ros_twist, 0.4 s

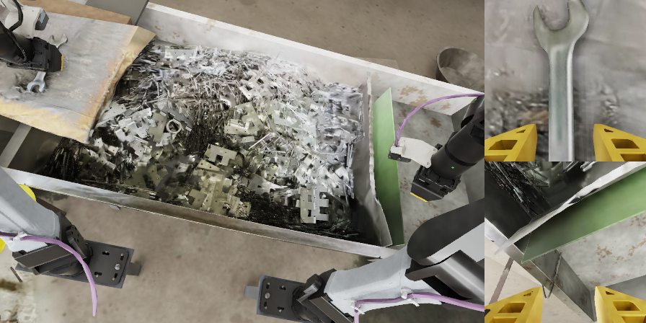R 276 -441 263, -9 -20 -98, 89 -46 1, 33. L 400 457 202, 49 3 -87, 12 -99 4, 36. Camera 0 5 752, 43 -8 -90, 17 -97 17

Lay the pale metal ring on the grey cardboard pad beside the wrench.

right_twist: {linear: {x: 0.000, y: 0.000, z: 0.000}, angular: {x: 0.00, y: 0.00, z: 0.00}}
right_gripper: {position: 0.034}
left_twist: {linear: {x: -0.012, y: -0.096, z: 0.093}, angular: {x: 0.08, y: -0.01, z: -0.07}}
left_gripper: {position: 0.036}
